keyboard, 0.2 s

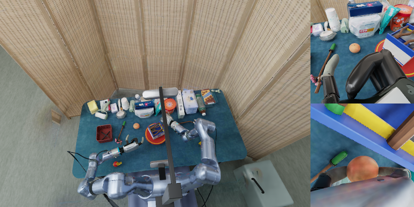R 86 1233 624, 15 95 28, -86 -1 51, 47, tips -10 88 125, -22 132 146, -32 80 99, -43 85 79, -59 88 69. L -168 1156 453, 11 50 86, 99 0 -13, 99, tips 19 69 140, 28 158 142, 27 81 76, 46 85 70, 60 86 57. Camera 1324, -1 84 54, 100 2 0

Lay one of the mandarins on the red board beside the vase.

R> d2 r45 s19 q5 j1 x47 L> z5
